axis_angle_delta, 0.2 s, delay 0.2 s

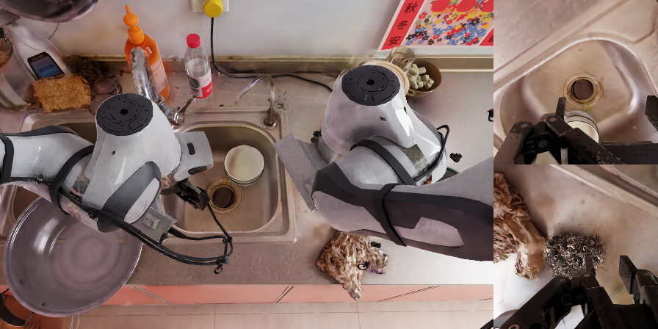R 395 -179 130, 7 -7 -99, 89 45 3, 31. L 368 133 110, 7 -4 -100, 51 86 0, 79. Camera 93 8 818, 44 -2 -90, -2 -100 1

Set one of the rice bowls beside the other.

right position: 1.6 3.6 -2.3; rotation: 0.44 -0.35 -0.83 4.3; gripper: 3.2
left position: -1.0 4.2 2.3; rotation: 0.14 0.33 0.94 4.0; gripper: 7.9
